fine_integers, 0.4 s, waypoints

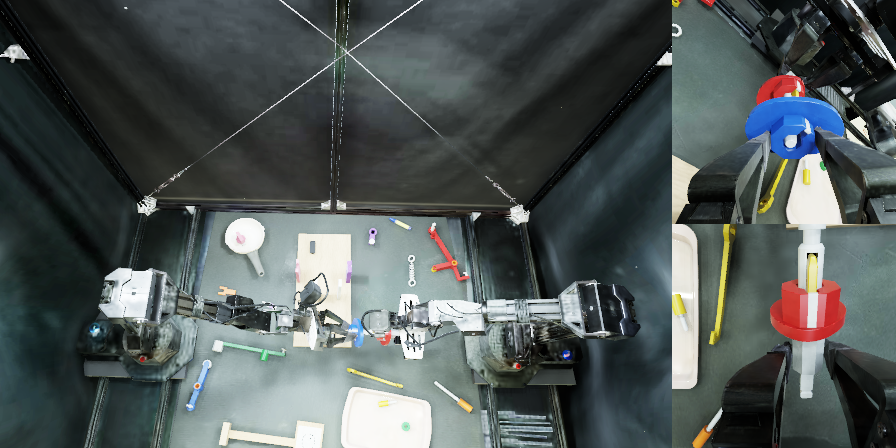R 14 -168 122, 0 26 -97, 100 0 0, 22. L 13 -49 151, 0 -97 -25, -69 -18 70, 34. Camera -218 11 1249, 43 -1 -90, 2 -100 2
1404,-16840,12229,-20791,-20806,-2701,2197,1271,-4891,15052,17217,-6969,5368,3403

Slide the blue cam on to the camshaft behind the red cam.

1409,-16835,12168,-20814,-20868,-2537,0,1494,-6288,14852,17253,-6966,5364,0
